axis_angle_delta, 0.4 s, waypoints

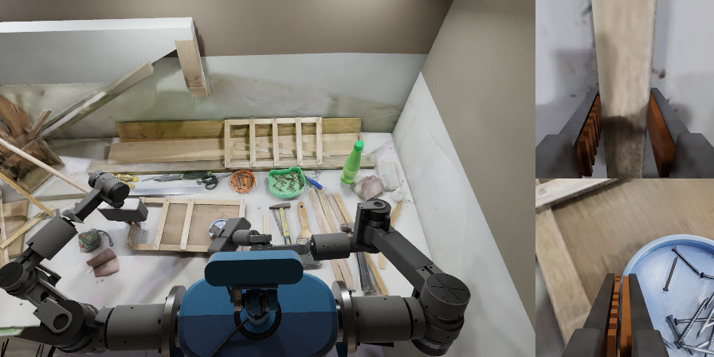R 325 158 52, 35 57 -75, 85 -52 0, 1. L 400 454 28, 1 -1 -100, -7 -100 1, 22. Camera -132 -19 1100, 55 -1 -83, -3 -100 -1

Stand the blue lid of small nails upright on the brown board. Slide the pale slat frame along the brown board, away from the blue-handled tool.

right position: 0.1 0.0 -0.4; rotation: -0.22 -0.69 -0.69 0.5; gripper: 0.0
left position: 0.0 0.0 0.0; rotation: 0.64 0.76 -0.08 0.1; gripper: 0.0
